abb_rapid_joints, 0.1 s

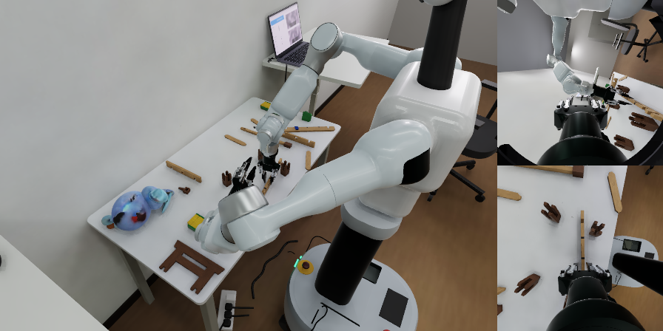R joints 34 87 -108 82 -115 41 26, 439 -17 28, 1 -4 -100, -99 -17 0, 28. L joints -10 -37 99 -75 45 -41 -79, 428 128 247, 17 -97 20, -21 -23 -95, 43. Camera -2 800 962, 41 -62 -67, -84 -55 0
T_ROB_R: MoveAbsJ [33.5,86.8,-108.2,81.8,-115.3,40.8,26.4], vmax, fine, tool0;
T_ROB_R: g_MoveTo 28.3;
T_ROB_L: MoveAbsJ [-9.7,-36.7,98.9,-75.2,45.5,-41.3,-79.5], vmax, fine, tool0;
T_ROB_L: g_MoveTo 42.8;

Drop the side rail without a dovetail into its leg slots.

T_ROB_R: MoveAbsJ [32.5,87.0,-108.4,81.1,-115.5,40.5,26.0], vmax, fine, tool0;
T_ROB_R: g_MoveTo 28.2;
T_ROB_L: g_MoveTo 44.1;
